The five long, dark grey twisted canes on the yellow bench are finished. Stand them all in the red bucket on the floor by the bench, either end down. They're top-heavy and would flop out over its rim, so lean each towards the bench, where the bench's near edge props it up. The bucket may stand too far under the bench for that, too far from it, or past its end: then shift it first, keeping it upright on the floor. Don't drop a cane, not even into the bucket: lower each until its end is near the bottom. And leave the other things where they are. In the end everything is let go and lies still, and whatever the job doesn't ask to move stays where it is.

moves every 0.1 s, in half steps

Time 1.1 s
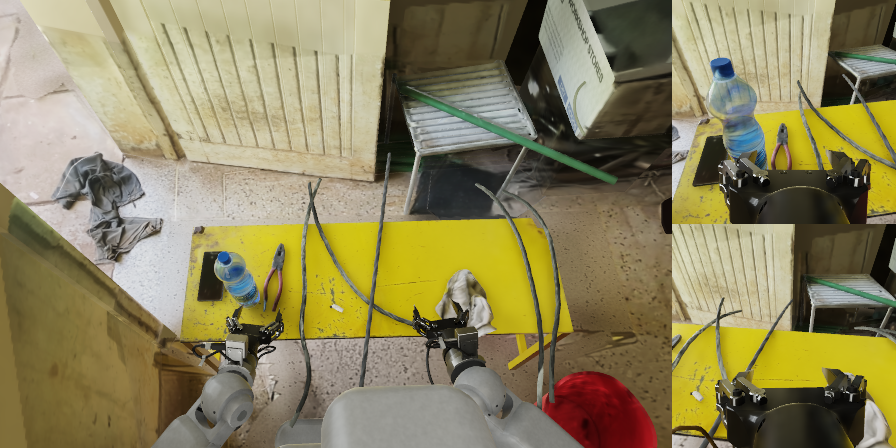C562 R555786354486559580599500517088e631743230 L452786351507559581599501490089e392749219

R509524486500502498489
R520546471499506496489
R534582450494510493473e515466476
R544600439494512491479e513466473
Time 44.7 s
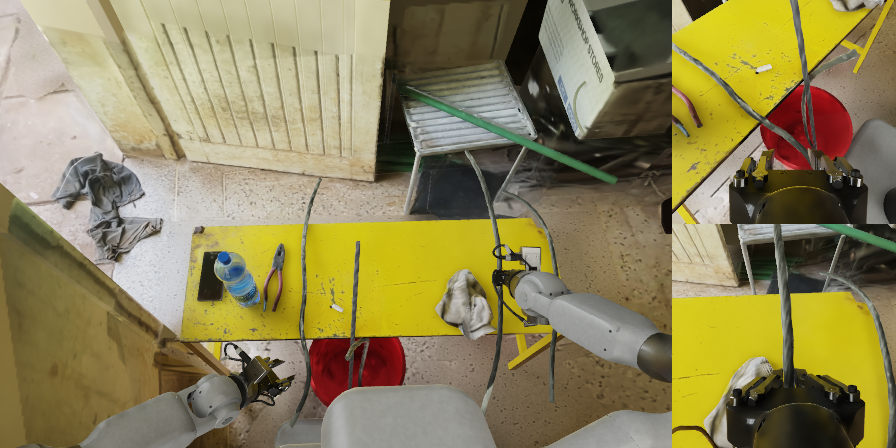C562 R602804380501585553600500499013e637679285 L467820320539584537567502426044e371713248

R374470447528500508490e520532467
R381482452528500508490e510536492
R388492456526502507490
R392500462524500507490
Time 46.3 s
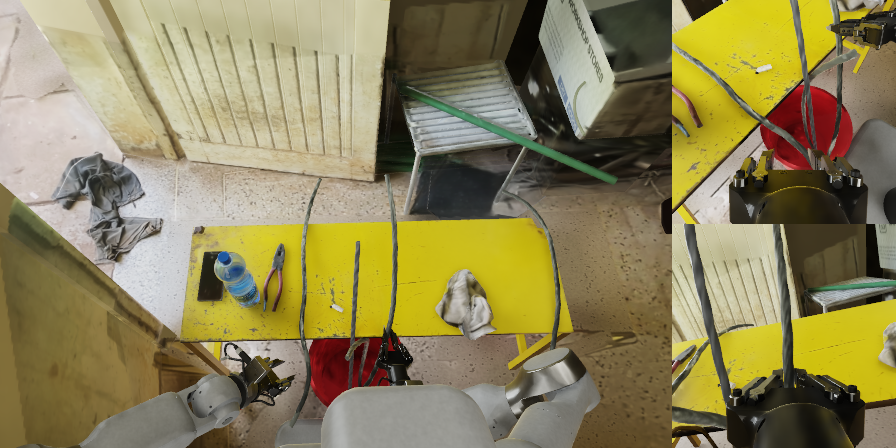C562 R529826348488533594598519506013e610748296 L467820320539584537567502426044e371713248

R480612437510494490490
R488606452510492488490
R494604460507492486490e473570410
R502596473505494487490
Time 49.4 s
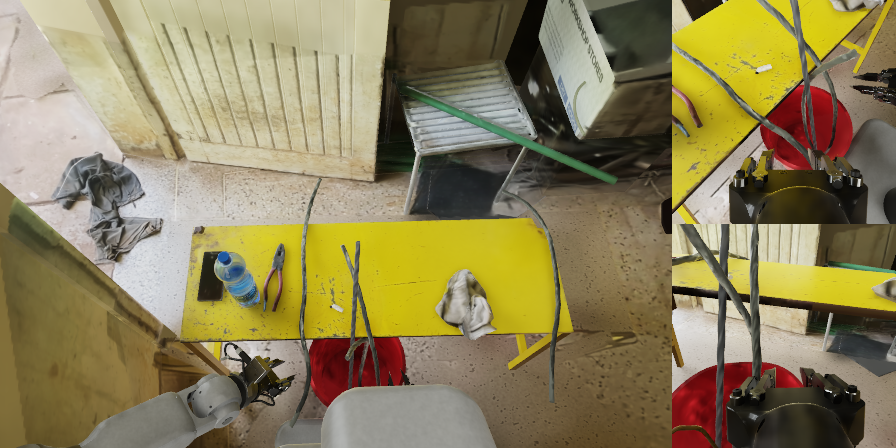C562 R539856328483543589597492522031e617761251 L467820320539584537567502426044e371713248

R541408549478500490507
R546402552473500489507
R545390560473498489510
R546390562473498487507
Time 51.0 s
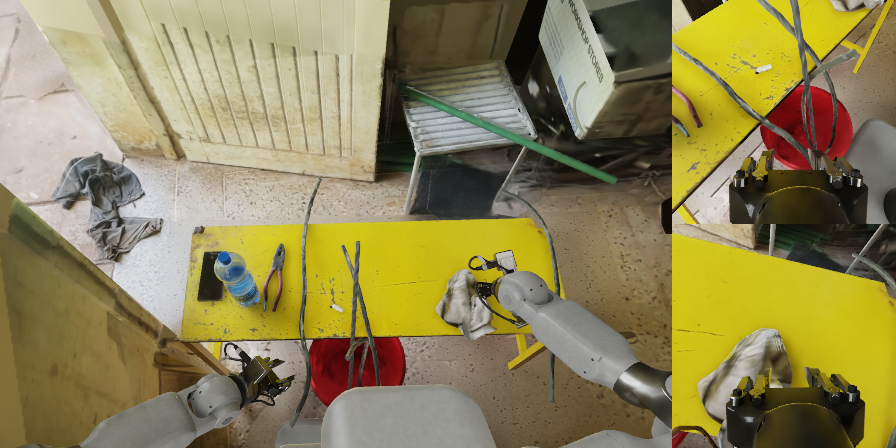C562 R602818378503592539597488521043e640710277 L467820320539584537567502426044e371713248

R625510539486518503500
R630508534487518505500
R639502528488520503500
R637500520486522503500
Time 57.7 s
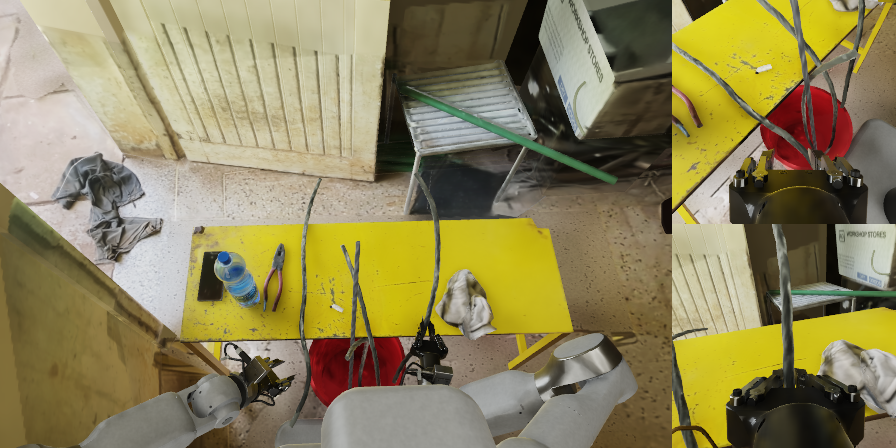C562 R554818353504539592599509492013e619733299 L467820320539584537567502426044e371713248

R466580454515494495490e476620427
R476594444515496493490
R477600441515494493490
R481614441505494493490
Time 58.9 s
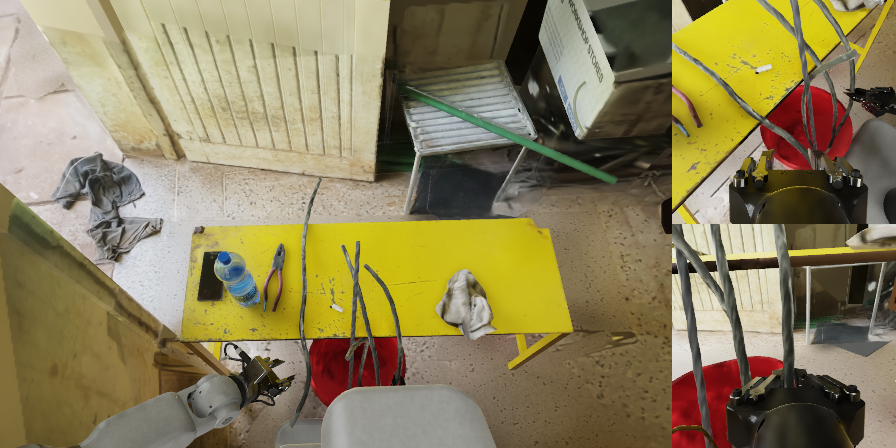C562 R540875329495537593600504504013e596775252 L467820320539584537567502426044e371713248

R498570482491502498490
R499564486493500497490
R497560488495500497490
R502546489
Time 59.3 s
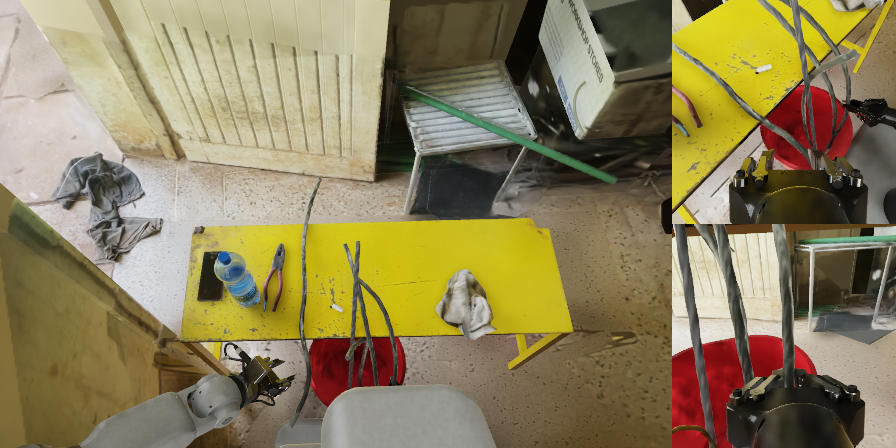C562 R538887327494540592600503505012e586779244 L467820320539584537567502426044e371713248

R504536491498500498490
R505520495
R509510494
R503504495
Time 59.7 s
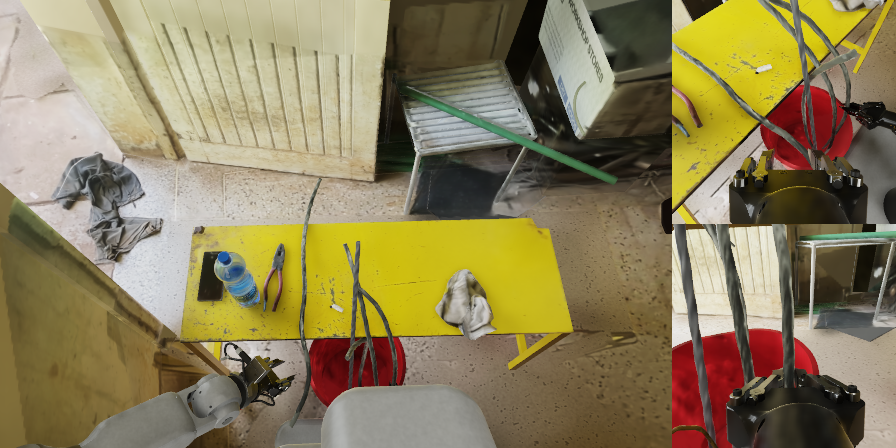C562 R538890327494540591600503505012e581780240 L467820320539584537567502426044e371713248

R503504495
R503504495
R503504495
R501504496
R501504496
R501502496
hold
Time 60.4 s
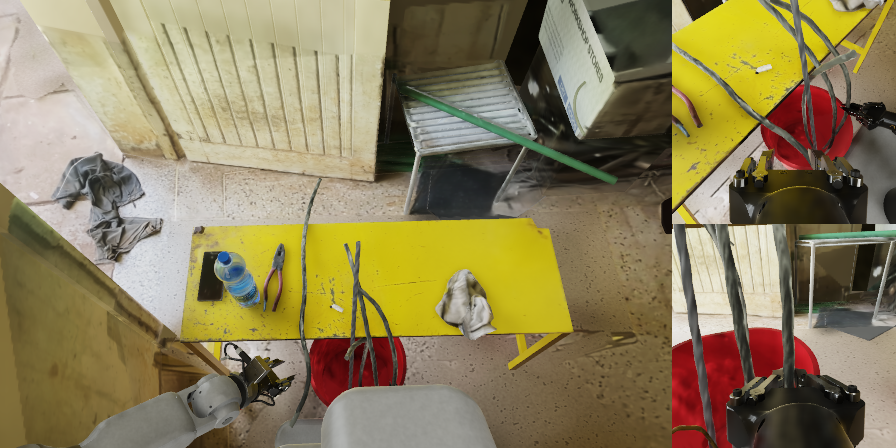C562 R538890327494541591600503505012e581780240 L467820320539584537567502426044e371713248

hold
hold
hold
R500500502500500500520 L505502523495490503500
R500500502500500500520 L510506549491482506500
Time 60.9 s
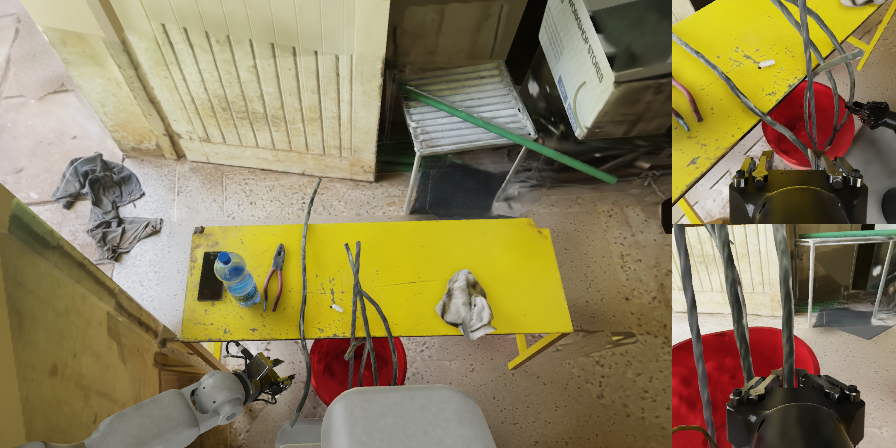C562 R539891326495541591600502505020e582780239 L467821322535587536571500430044e373717251

R502490481500500500516 L518506582493474504500
R500480461500500500505 L514512595493468504500
R505460436498492500500e556472439 L511514600493468506500e536548594
R511440428496486501500e585456427 L506516597491470506500e537526605
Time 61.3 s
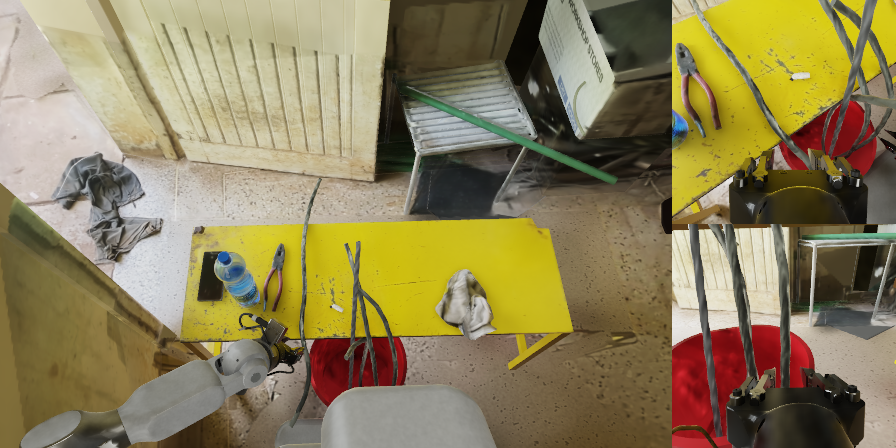C562 R541886316492543590600501508031e591776233 L470824339524590536585498448044e380730265

R537432455491480498500 L501516600490470508500
R537424490489470496500 L500516604490468508500
R543412518489462496500 L504510607488468511500
R541410518487458495500 L504506605484466514500e576504617
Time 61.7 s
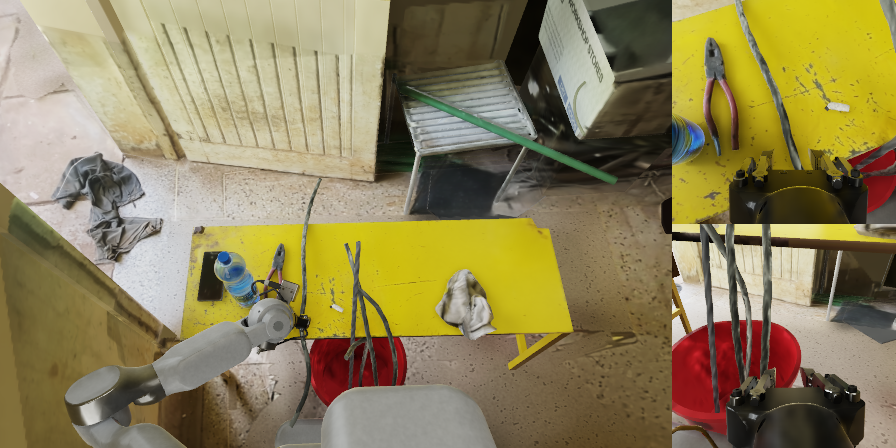C562 R553872312475553581595497531031e618758231 L472827358510595530595499470044e392735286

R544408525484456493508e619378542 L508496607483466516500e587494621
R542408532484456493507e600374548 L506490605481466516500
R545408537486456493509 L506482597481466516500
R546412535486456493506 L503476589479464517500
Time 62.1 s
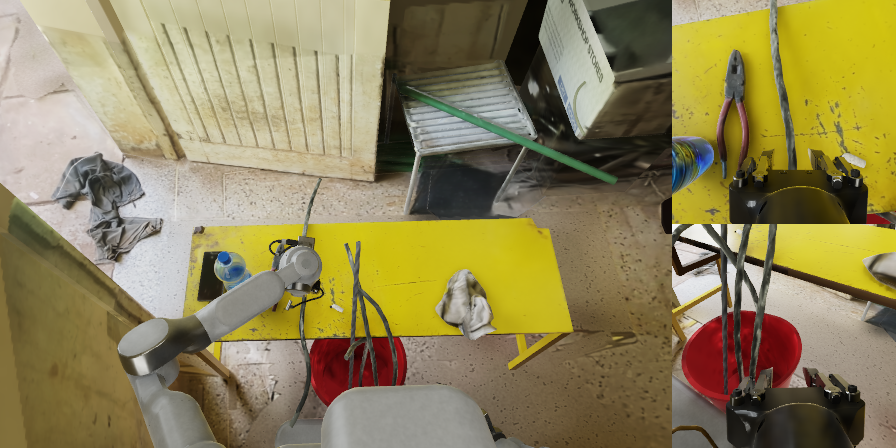C562 R565856316455565561579497561040e638732241 L474825376493599514599508493044e411734308

R540426532489464494505 L503472571484470514500e589450583
R531442528491472496500 L498474556488476511500e569442565
R516460517493480497500 L488482537492484510500
R514470517497486497500 L493488526495490507500
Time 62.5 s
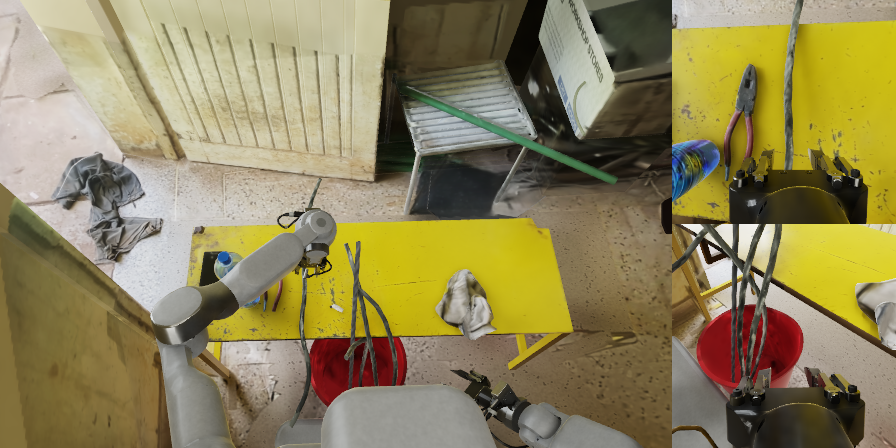C562 R572846320448571547566499575043e644717248 L475821386486599504599514507044e424726320

R502484508500492500500 L496494509497496505500e515476515
R497492507 L499498504e504480509
R494498501 L493498506
R496498501
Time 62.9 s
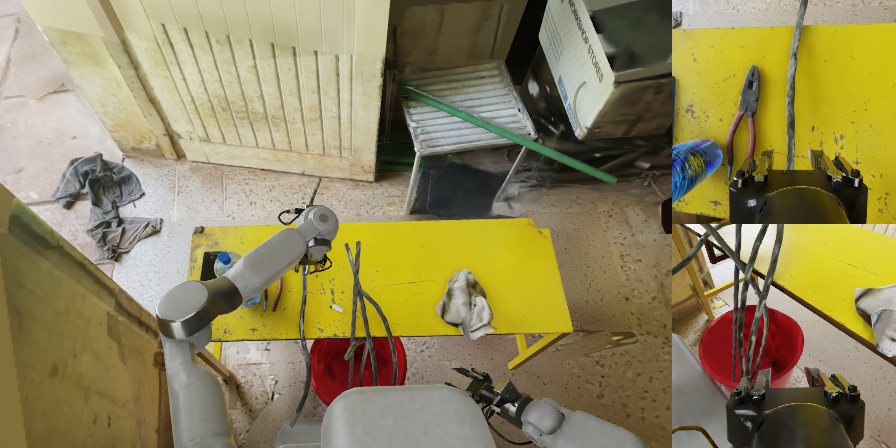C562 R572844321447571546565499576043e645716248 L475820387484599503598516508044e427724321

R496498501
R494500499
R496500501
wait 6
L497522497
L495544495502498498500
L490564490
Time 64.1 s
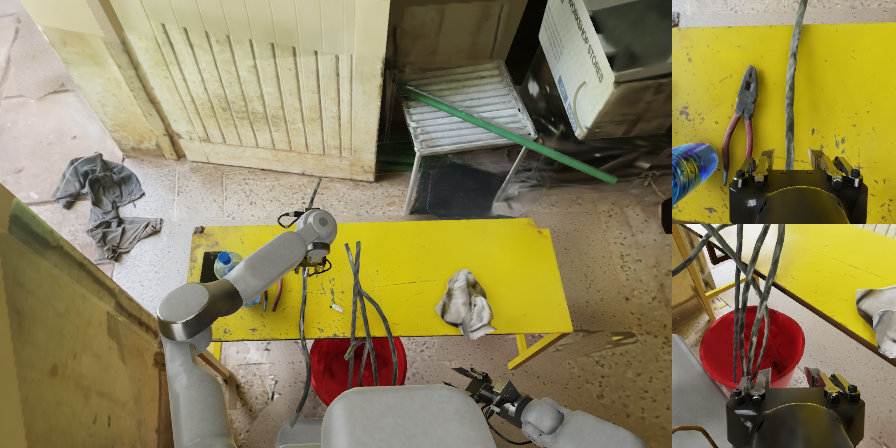C562 R572844321446571546565499576043e645716248 L474826387485599505599514508044e427725321

L488570492e511504504
L491556494e514492509
L487538499
L492524502
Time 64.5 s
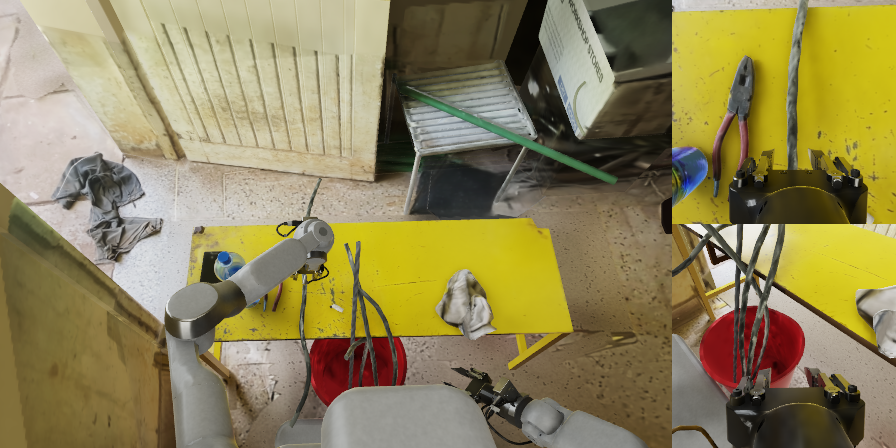C562 R572844321446571546565499576043e645716248 L472836387485599504599514509044e429726321

L496520499
L499512496500500500460
L499506496500500500460e503492503
L502502498500500500469e503492505
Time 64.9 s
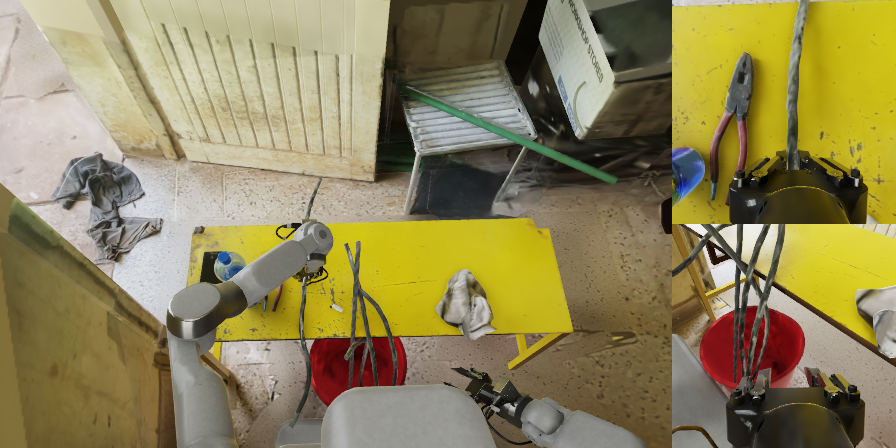C562 R572844321446571546565499576043e645716248 L472838386485599504599515509012e429726321

L500498500500500502488
L504500499500500500489
L504500499500500500489
L502480500
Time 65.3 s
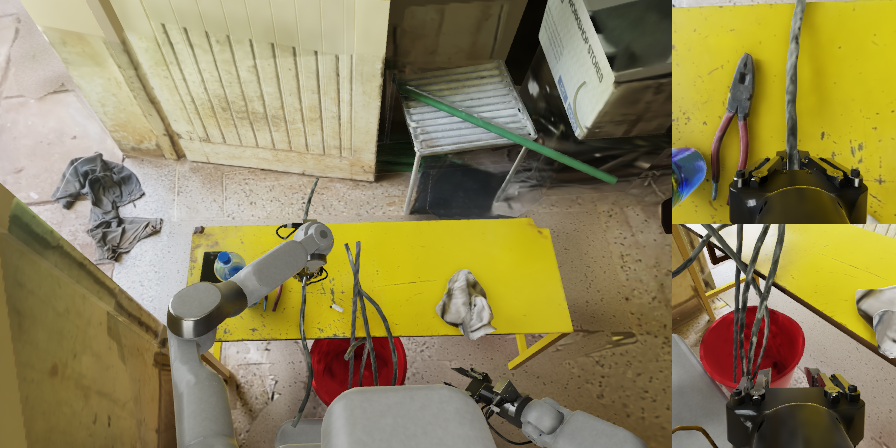C562 R572844321446571546565499576043e645716248 L472837386484599504598515509012e428725322

L502460500
L503436495508502500490
L503426487515502501490
L508440482512504499490
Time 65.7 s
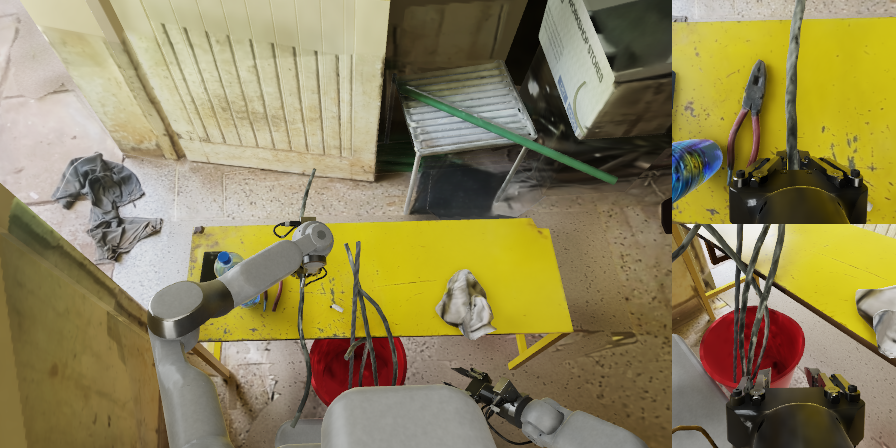C562 R572844321446571546565499576043e645716248 L471826384484598510598515510012e422720321

L511456483510504498490e469462496
L506476491506502501490e486472501
L499490496
hold
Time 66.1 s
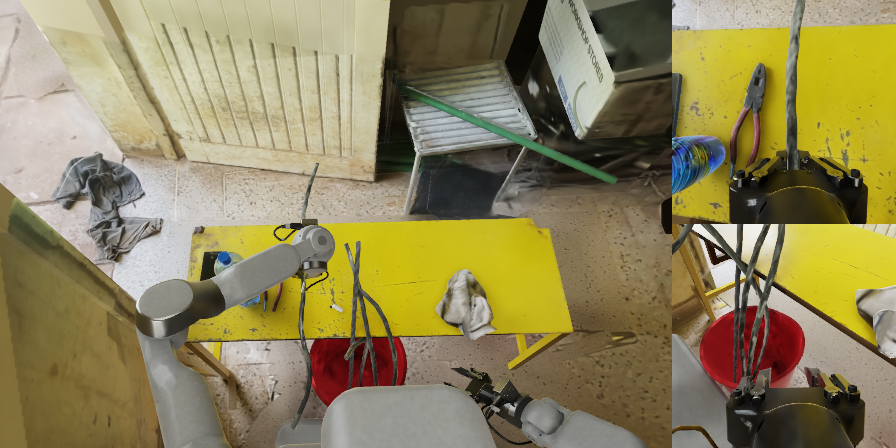C562 R572844321446571546565499576043e645716248 L472821383484598513598515509012e418716320

hold
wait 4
L505494495507504492490
L510488490515506485490
L518480478526510476490
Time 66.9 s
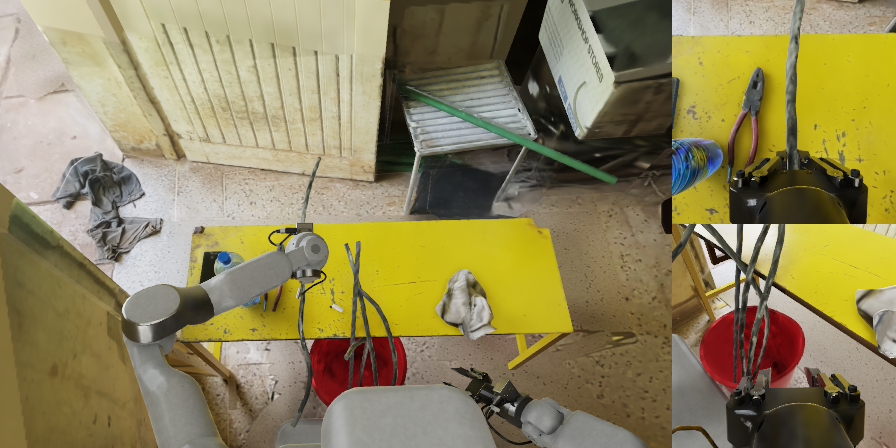C562 R572844321446571546565499576043e645716248 L473819383491597523599507508012e411715316

L528474467530514469490
L530474457530514467490
L528474459532514467490
L528476459532514469490
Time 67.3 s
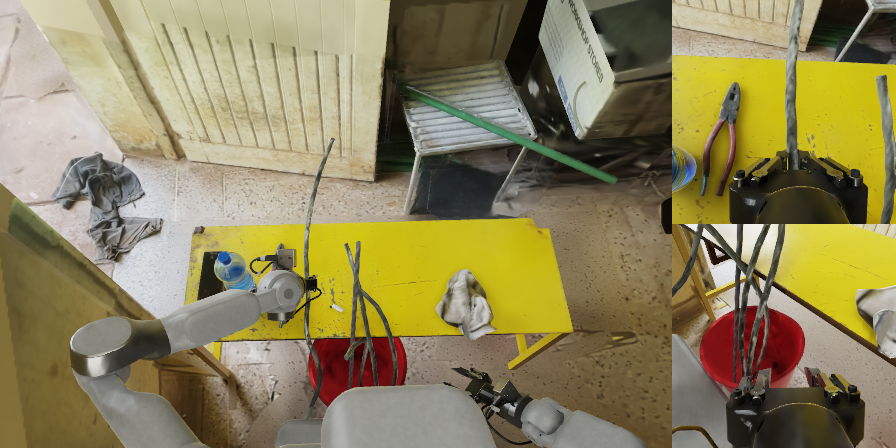C562 R572844321446571546565499576043e645716248 L478813378516587547599483497012e393715300

L523480456530512469490
L525484454530514469490
L519488453531514471490
L515494448528514469490
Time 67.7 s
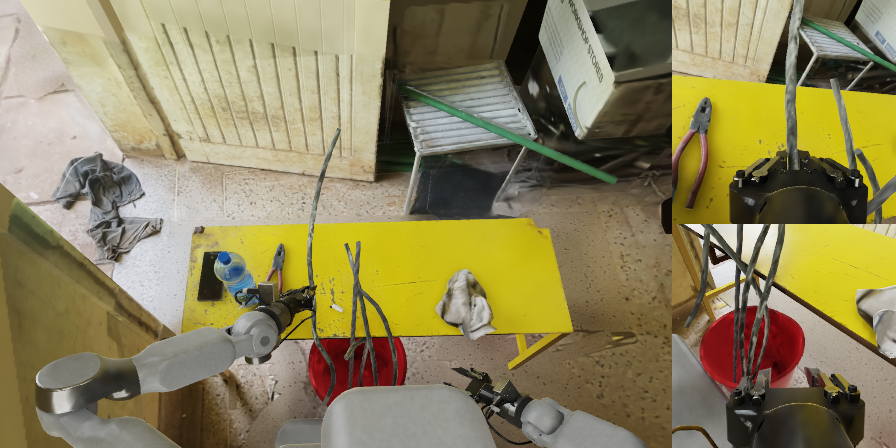C562 R572844321446571546565499576043e645716248 L483807371540566563591464480012e382717285

L513500446528514469490
L506514440529516471490
L502526434529518473490e486532444
L487552421526522478490e493542450
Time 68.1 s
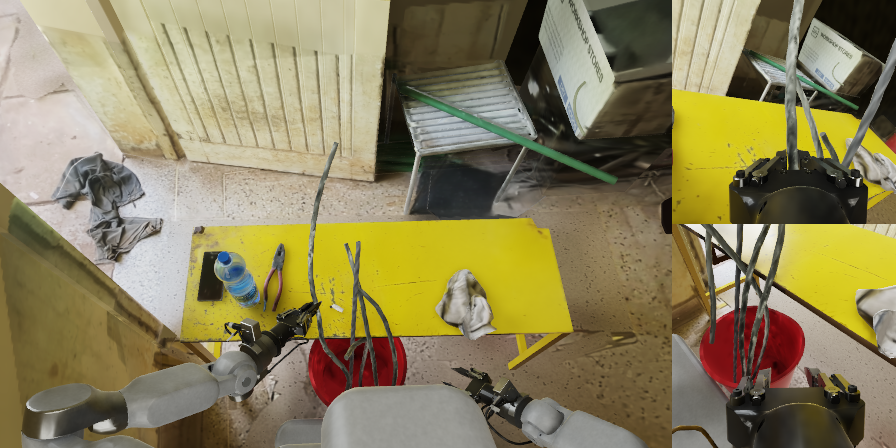C562 R572844321446571546565499576043e645716248 L486807359562538569577452457012e379722273

L483566412526524478490
L475594411526526486490
L479618410523528493490
L483630430517526503490e539592480
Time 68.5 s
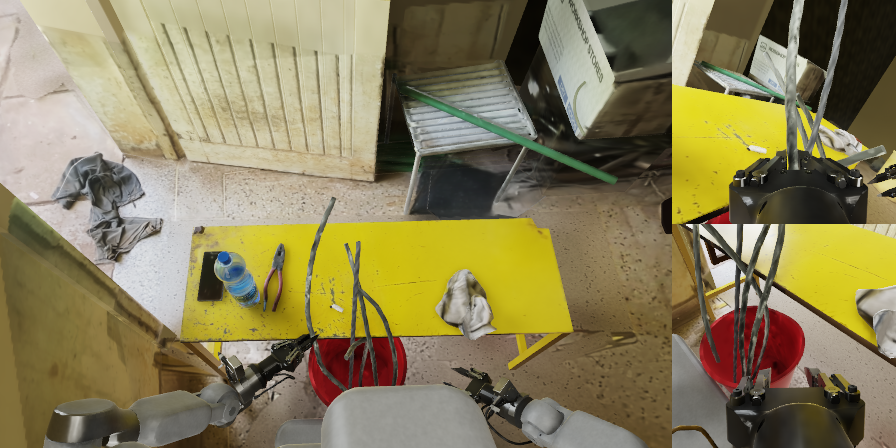C562 R572844321446571546565499576043e645716248 L485824341579518559560456433012e383735270

L485636448513526512490e544592476
L486622474511520512490
L489616486509518514490
L496604489507516515490e554568493
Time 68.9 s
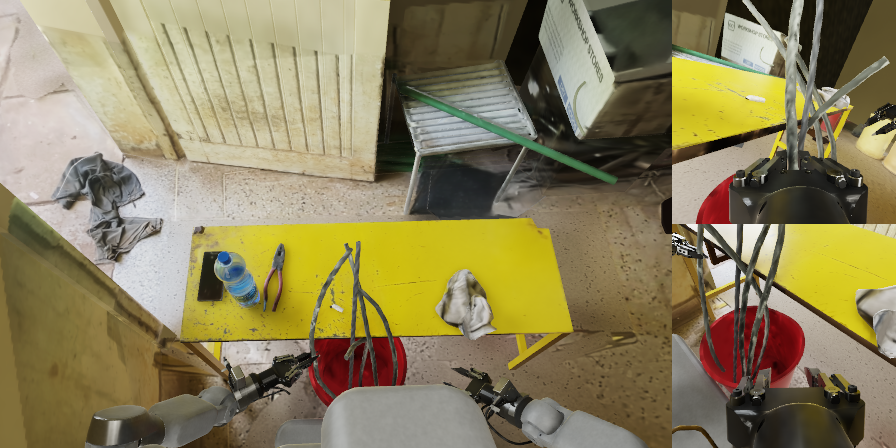C562 R572844321446571546565499576043e645716248 L484847335586520547551466421012e393751269

L498598492505514515490e554566484
L498588498503510512490
L498578500503510512490
L500570500504510511490
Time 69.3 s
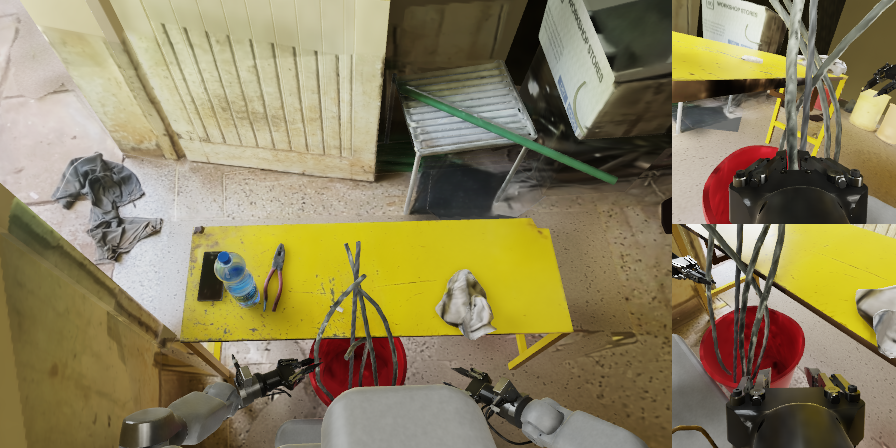C562 R572844321446571546565499576043e645716248 L486864334588525539546473415012e405762269

L502566498504508509490e563548497
L502552500501506506490e555542490
L497538505499500504490
L493522504
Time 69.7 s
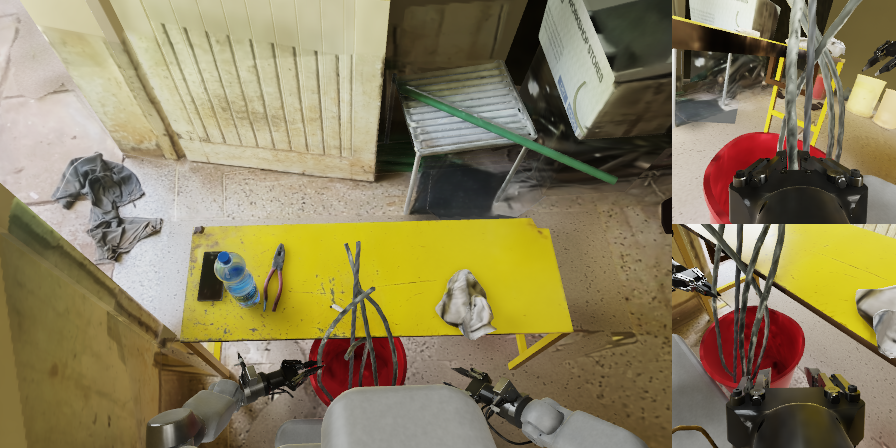C562 R572844321446571546565499576043e645716248 L487872334589528536543476413012e414768270

L495510497
L497504497
hold
hold
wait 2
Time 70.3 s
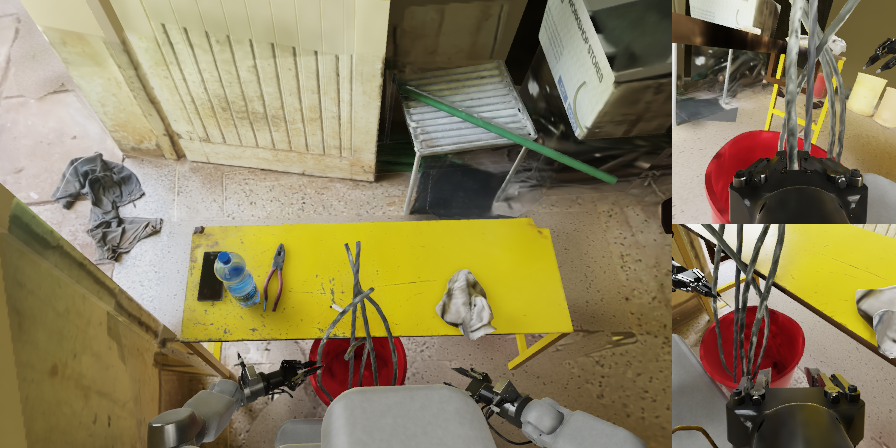C562 R572844321446571546565499576043e645716248 L486873334589529536543476413012e415768270

L498502498500500500521
L500500498500500500521
L500500500500500498517
L502500500500500498505
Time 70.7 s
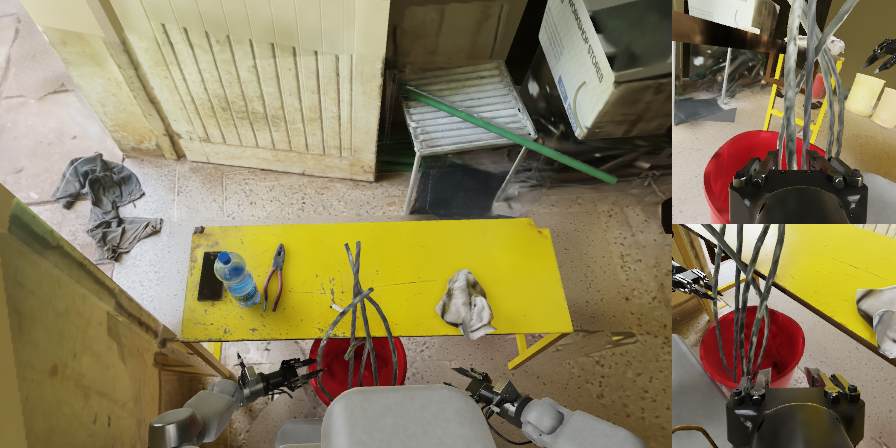C562 R572844321446571546565499576043e645716248 L486873334589528536543475413031e415769270

hold
hold
hold
L479492490
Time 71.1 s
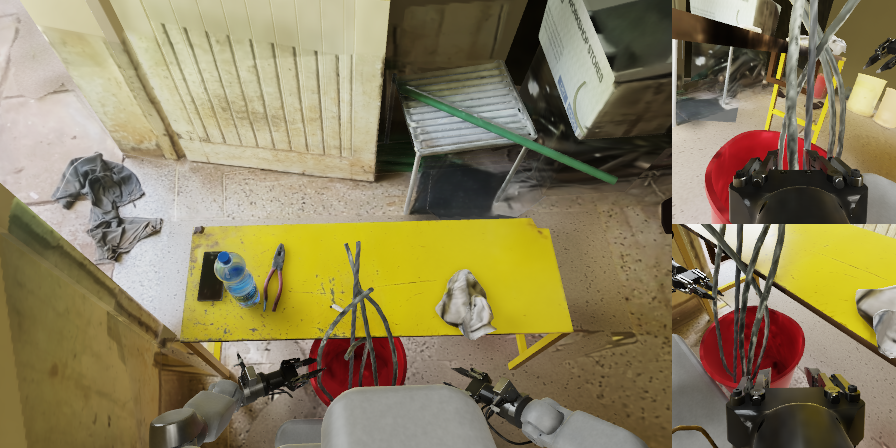C562 R572844321446571546565499576043e645716248 L486873334589528536543475413031e414768269

L459486482
L431472472501500504500
L423458463
L436444458500500508500e407438436
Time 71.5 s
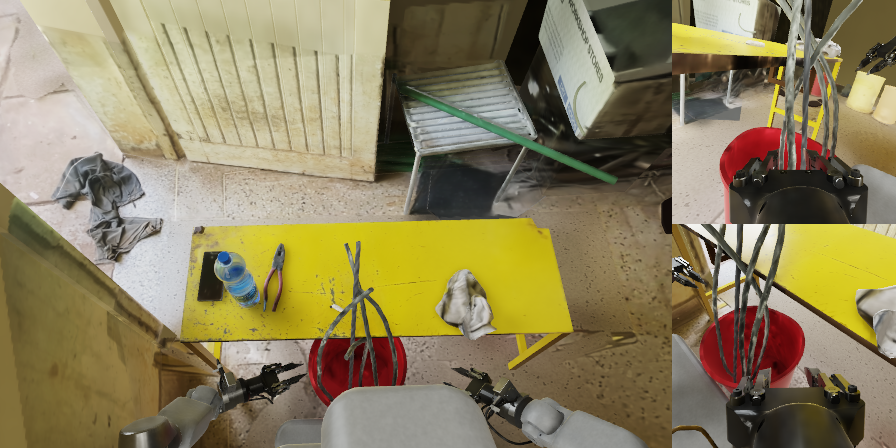C562 R572844321446571546565499576043e645716248 L471867327588532536544477413031e401760264

L456438458501498512500e407428428
L471416467508496509500
L475416458508498510500
L477412450507498515507
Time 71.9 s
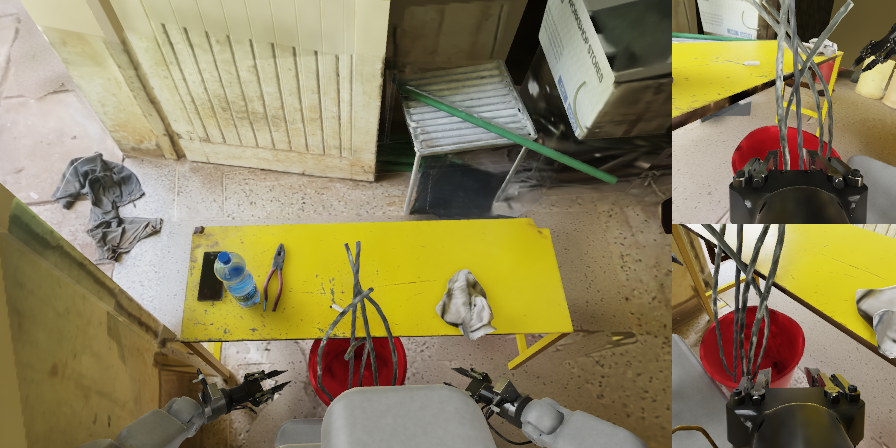C562 R572844321446571546565499576043e645716248 L462852320582539541549487414032e384743251

L480408443508496519507e436388440
L489414449509498514508e454402446
L493426459508498510505
L495448475506498507506
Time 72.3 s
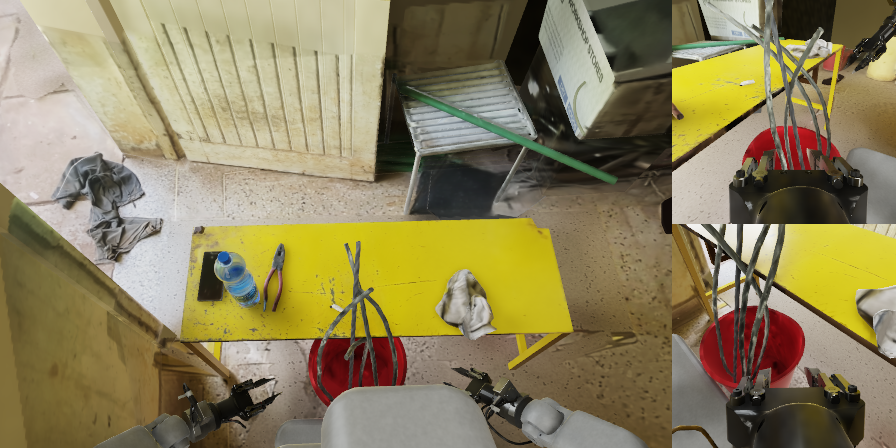C562 R572844321446571546565499576043e645716248 L458837312576545546552498415041e374724243

L497464478501500506500
L500484490
L501494496
hold
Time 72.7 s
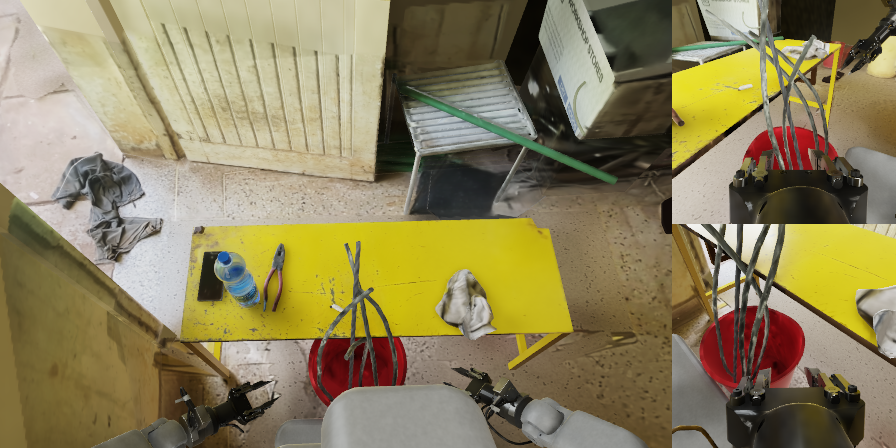C562 R572844321446571546565499576043e645716248 L457834310576547546552500415044e373719242

hold
hold
hold
hold
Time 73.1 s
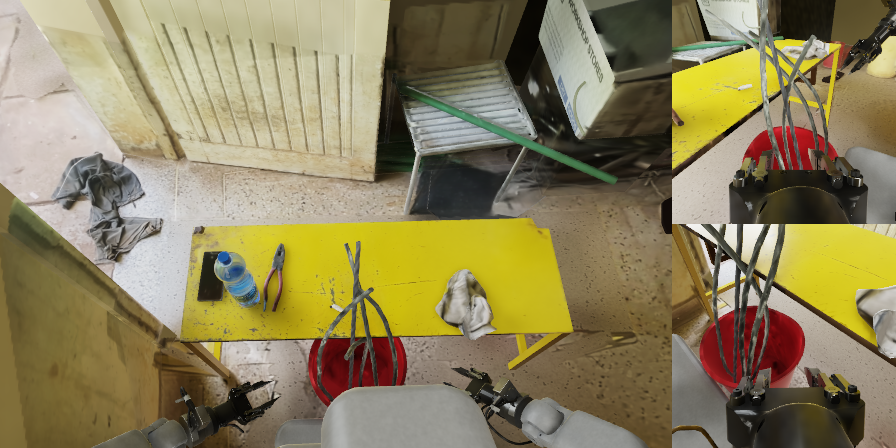C562 R572844321446571546565499576043e645716248 L457834310576547546552500415044e373719242

hold
hold
hold
hold
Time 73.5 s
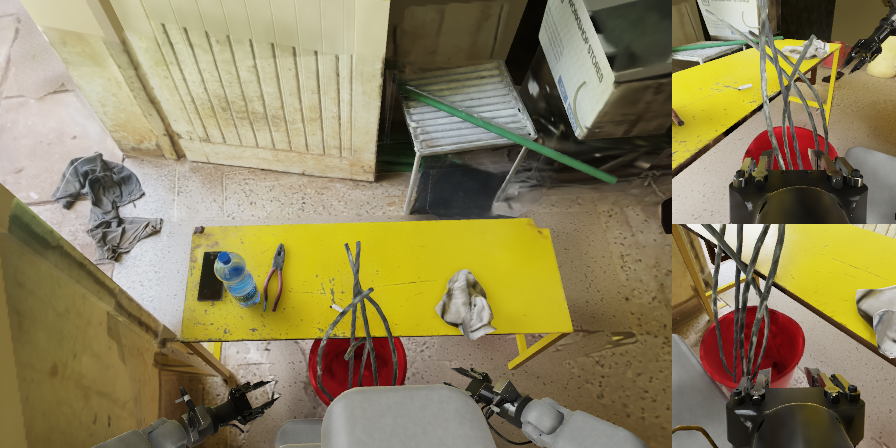C562 R572844321446571546565499576043e645716248 L457834310576547546552500415044e373719242

hold
hold
hold
hold
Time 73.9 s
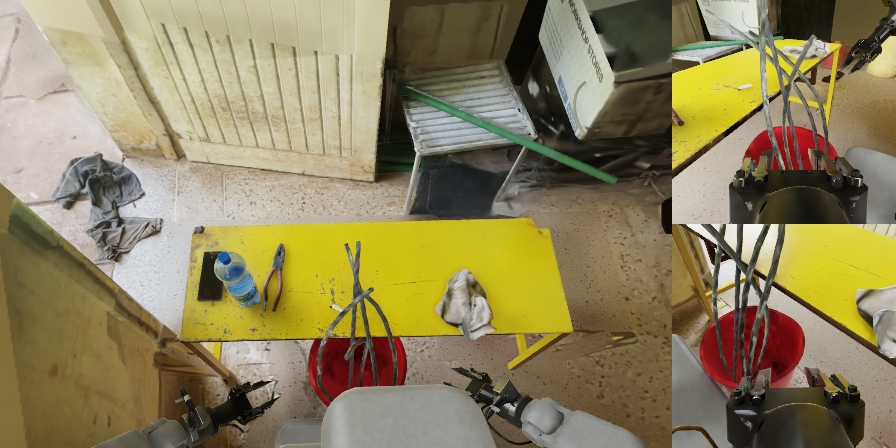C562 R572844321446571546565499576043e645716248 L457834310576547546552500415044e373719242

done
